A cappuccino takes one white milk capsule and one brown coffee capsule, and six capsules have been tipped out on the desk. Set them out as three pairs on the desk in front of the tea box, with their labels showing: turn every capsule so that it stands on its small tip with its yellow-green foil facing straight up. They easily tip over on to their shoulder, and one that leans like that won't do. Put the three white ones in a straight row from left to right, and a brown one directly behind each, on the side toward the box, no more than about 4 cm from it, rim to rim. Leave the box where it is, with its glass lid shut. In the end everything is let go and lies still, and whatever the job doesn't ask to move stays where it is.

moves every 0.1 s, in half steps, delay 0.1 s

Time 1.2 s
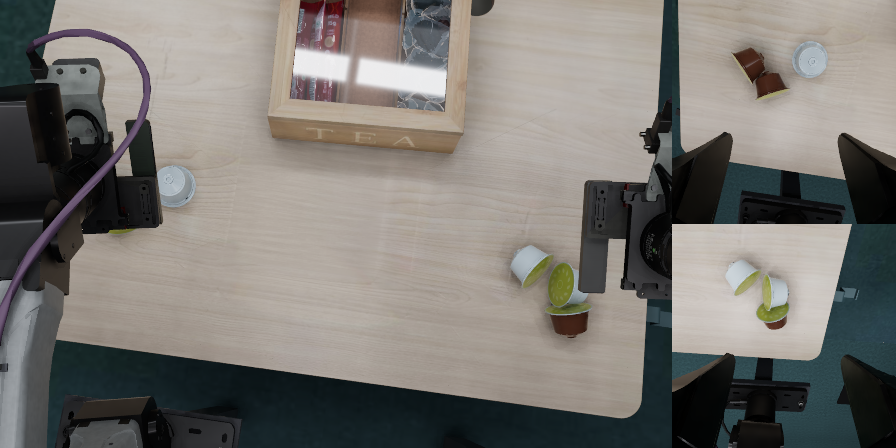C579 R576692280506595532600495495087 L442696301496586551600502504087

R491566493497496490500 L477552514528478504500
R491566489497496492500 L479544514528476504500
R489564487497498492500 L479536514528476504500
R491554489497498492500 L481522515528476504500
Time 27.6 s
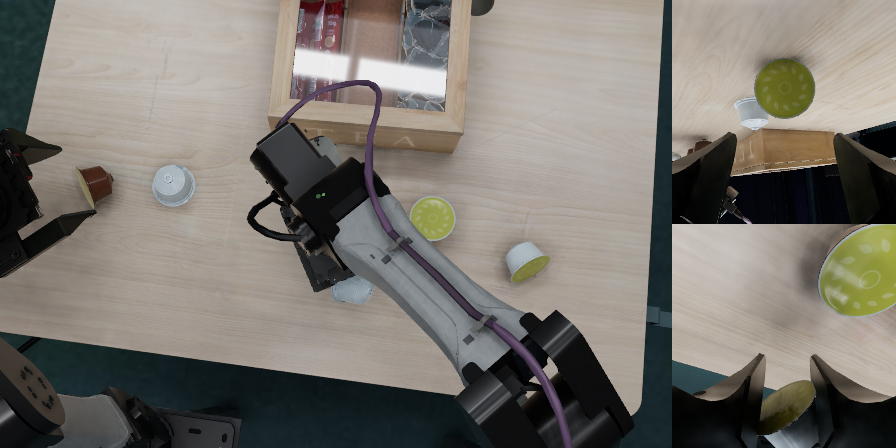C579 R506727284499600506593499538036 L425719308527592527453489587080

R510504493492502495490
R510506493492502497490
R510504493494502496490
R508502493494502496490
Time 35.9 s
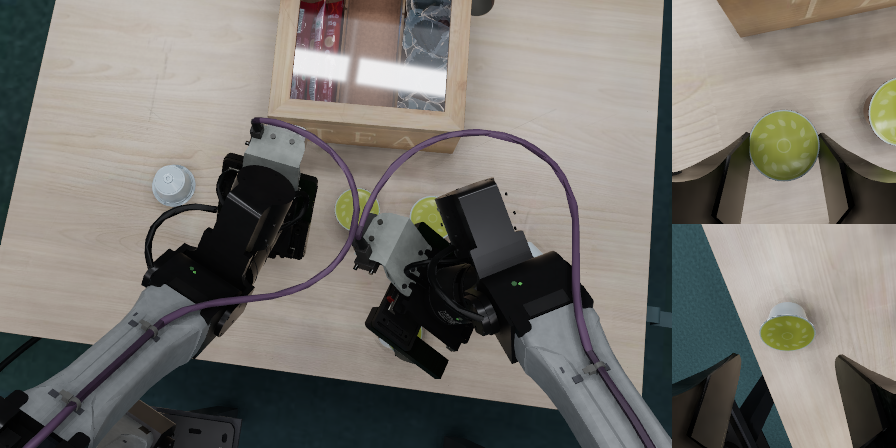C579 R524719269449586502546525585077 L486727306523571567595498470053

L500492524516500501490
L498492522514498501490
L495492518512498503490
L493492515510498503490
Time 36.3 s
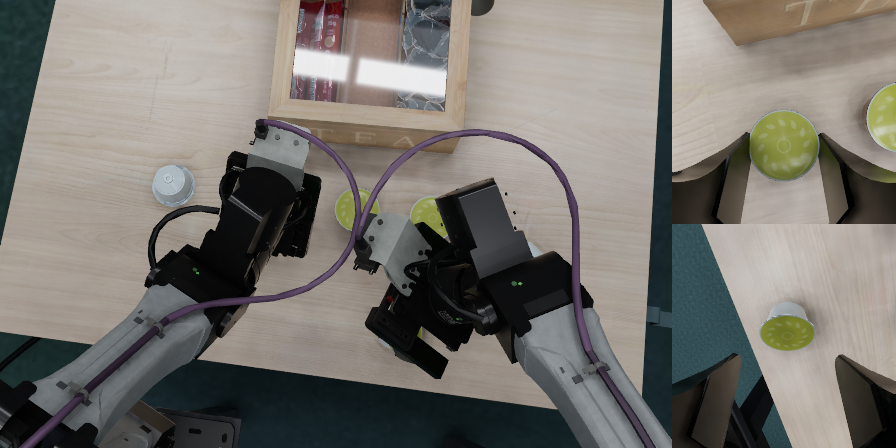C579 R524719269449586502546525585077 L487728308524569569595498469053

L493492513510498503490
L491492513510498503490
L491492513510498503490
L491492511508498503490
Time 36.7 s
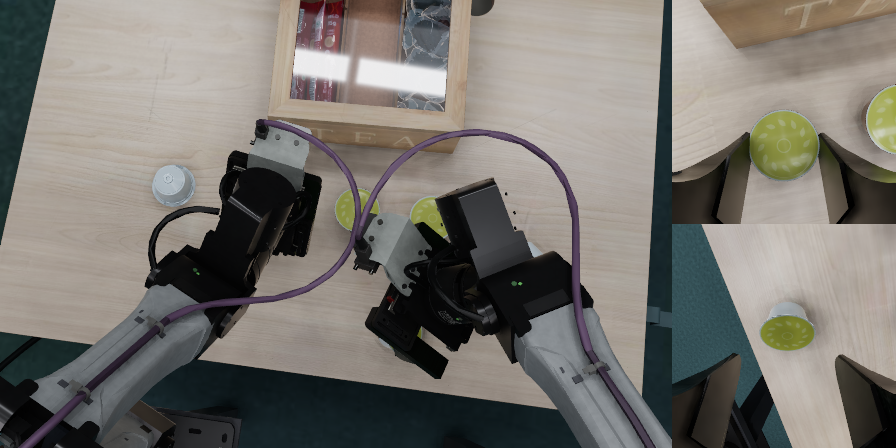C579 R524719269449586502546525585077 L487727308524568570595498468053

L493492511506498504490
L495492508
L496492506
L500492504
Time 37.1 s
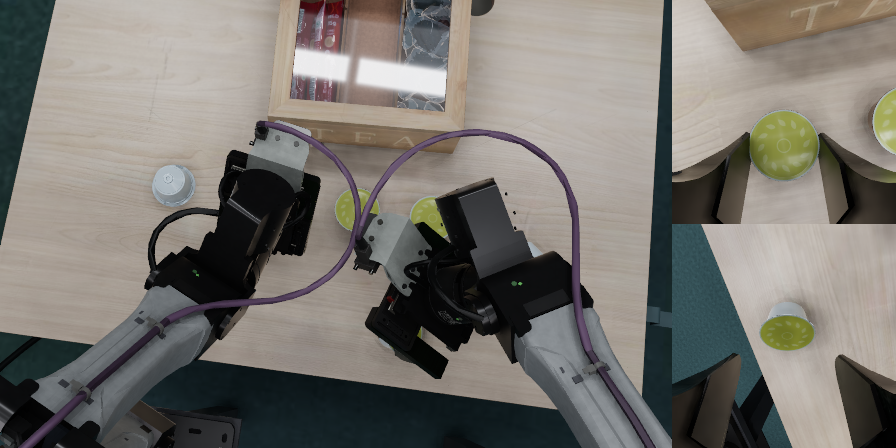C579 R524719269449586502546525585077 L486727309523567571595501469053

L502494504
L504494504
L504494504
L504494502
L504494504
L504494504
L504494502
L504494502
L502496502
L502496502
L502496502
L502496502
L502496502
L502496502
L502496502
L502496502
L502496500
L502496500
hold
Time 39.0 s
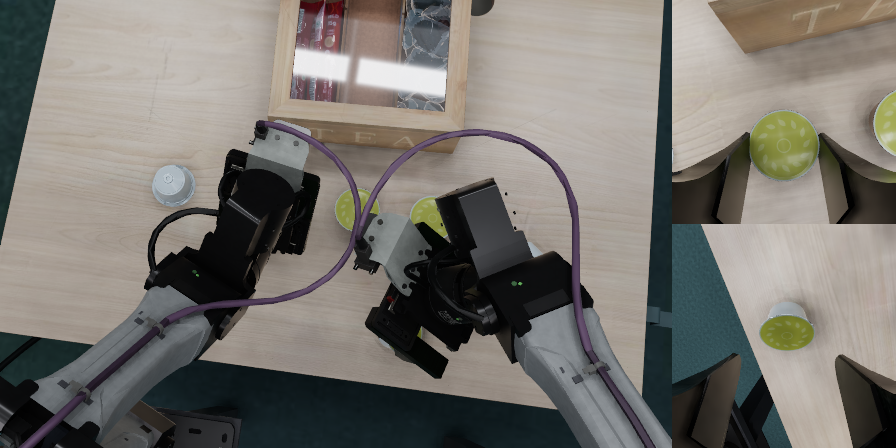C579 R524719269449586502546525585077 L486727309522566572595502469053

hold
hold
hold
R494512502502502506500 L502504500500500500528
R486524507507506510500 L502508500500500500528
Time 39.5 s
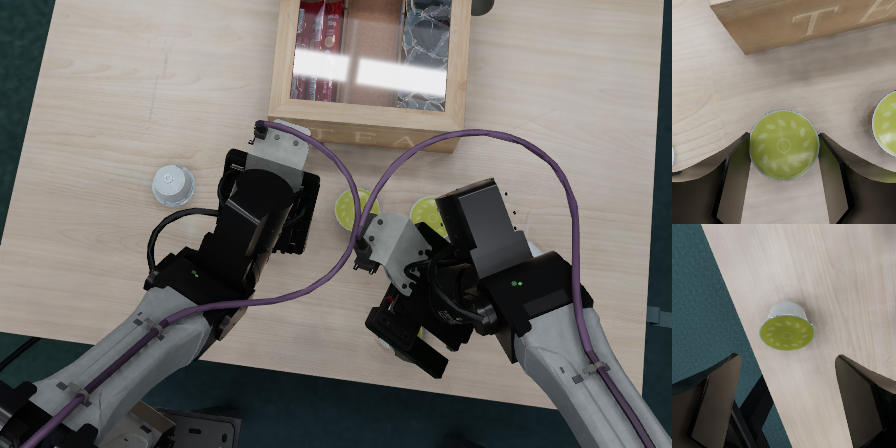C579 R524719269449586502546525585077 L486727309523566572595502469053

R484538501507506514500 L500508500500500500526
R478538502509508517500 L498510500
R476530508511506517500 L496496494
R475522510511506519500 L493484488496498504500
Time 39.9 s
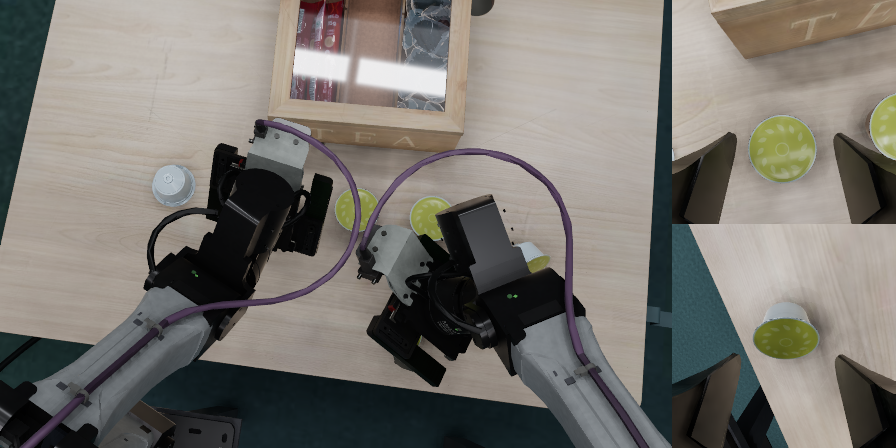C579 R524727266448586503548526584077 L487726310523565573595501469080

R473514510511502517500 L489458481494498504500
R472514504507500514500 L482440475494498504500
R474504504507498512500 L469444480498504502500
R476498504505498512500 L455466481500510502500
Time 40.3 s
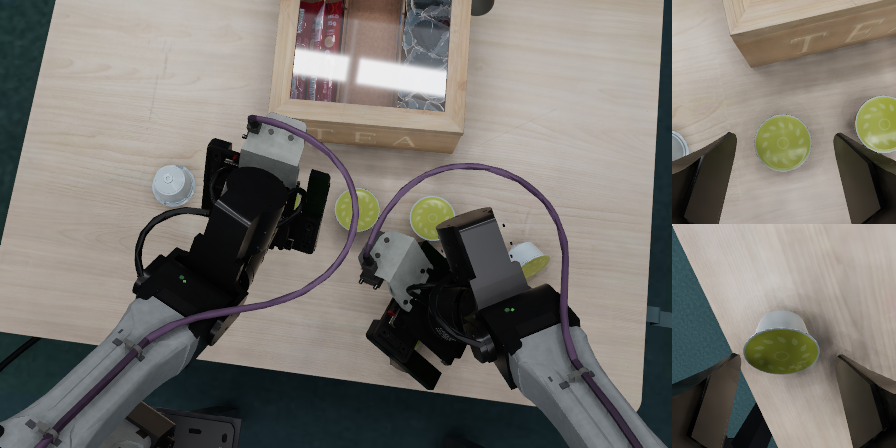C579 R523731266446584507550525583077 L486716309525561575595500469080

R482498503503498510500 L441498482500518502500
R484496501501498510500 L436518480502526502500
R484496499501498508500 L436532474504532502500
R486496497501498508500 L442526478510536497500
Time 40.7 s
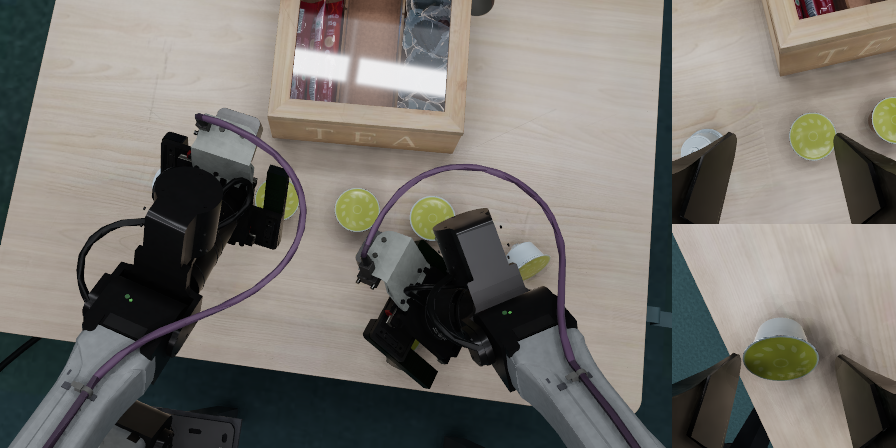C579 R522732267445583508549524583077 L476711310528556578594499467080

R488498497501498508460 L445514490518536495500
R492498497500498506460 L450506498524534492500
R494496500500498504460 L456508503526534492500
R496496502500500502464 L464510505528534492500
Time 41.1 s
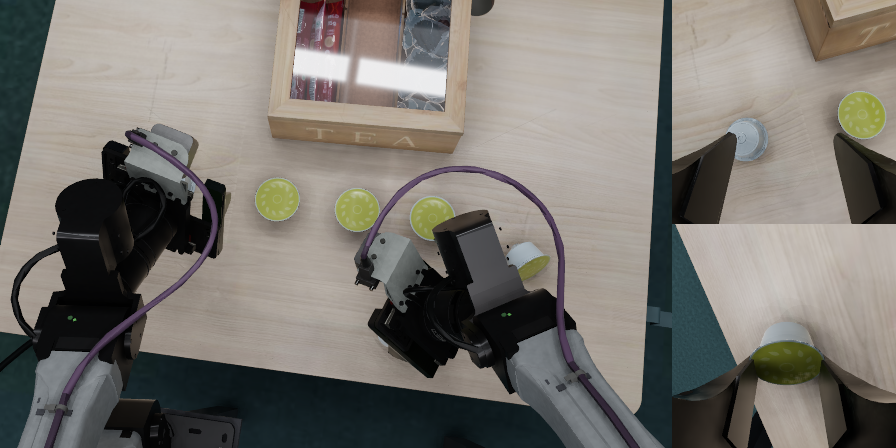C579 R521732267443582508548526584047 L461712310534549580592499462080

R498484502500502498464 L476516504526534492500
R498472502498502496464 L488520501526532492500
R489458519495514488490 L498518498526532492500
R481444537494526478490 L500516498525530490500
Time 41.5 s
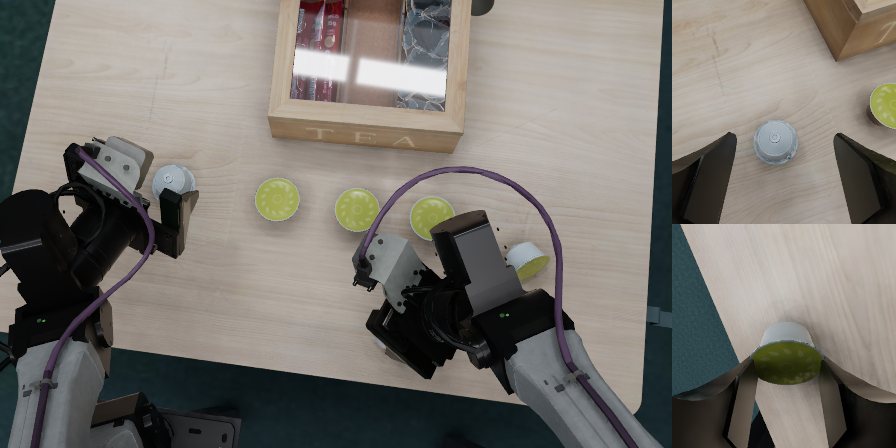C579 R520731266442581507548527583047 L453715311542539582589499455080

R474454552494536468490 L502514496523528490500
R480476554487544461490 L504514494521526490500
R491500547483550453490 L509512491520524493500
R499506544480554451490 L509512491518522493500
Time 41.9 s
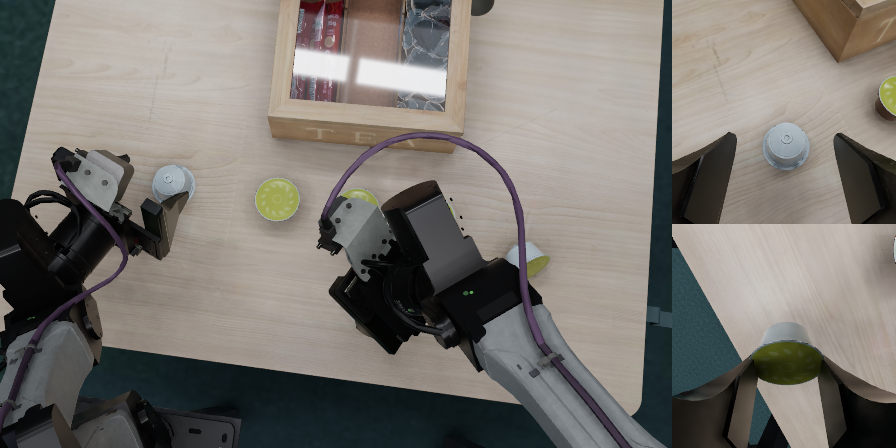C579 R512724274450586511559525577047 L451717312550529581585499448080

R501502542484554451490 L511514489515520491500
R503500540486552451490 L509516487511518491500
R508502533488550451490 L511520485507514491500
R516508525488550449490 L511520485505512492500
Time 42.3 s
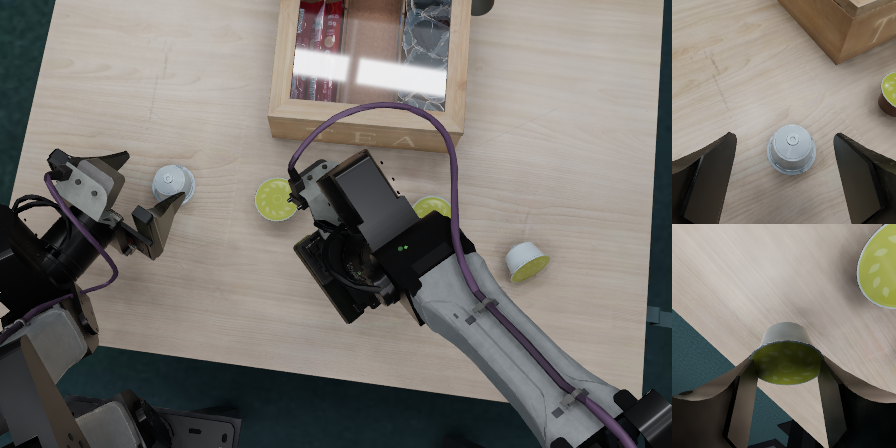C579 R506724280468594511578519560047 L450718313556521580582501443080

R521512517489544453490 L513518485502510494500
R525512510491540455490 L513516483498508494500
R527508508493530462490 L513512483498506494500
R525506508496522470490 L513514481495506492500
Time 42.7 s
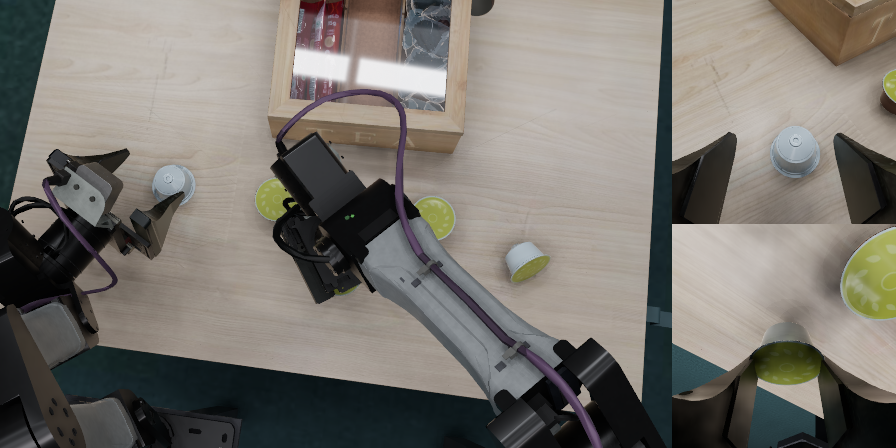C579 R504727283485598509590510543047 L450719314558518579580503441080

R527508506498514476490 L513516481493506492500
R526510504501508480490 L513520479491504491500
R526512504501504480490 L513520481491504493500
R526514504501502482490 L509514487492502495500
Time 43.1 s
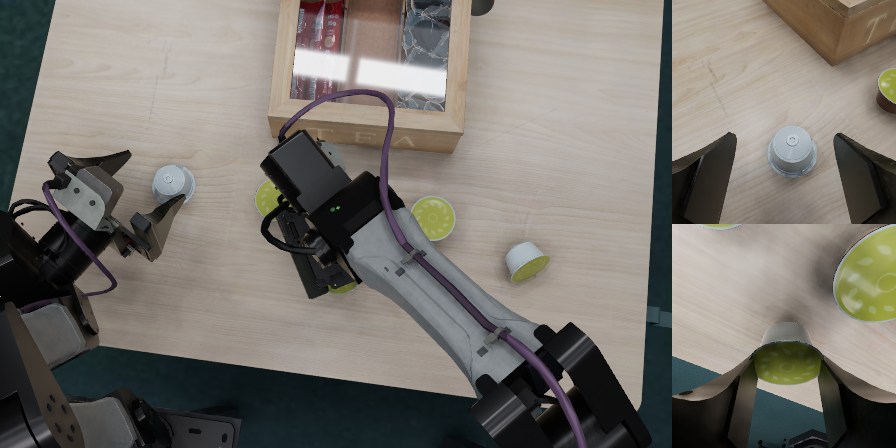C579 R504728283490599508593506537047 L450719313560517578579502439080

R526514504501502482490 L504506496
R524510504503502484490
R524506504503502484490
R524506504503502486490
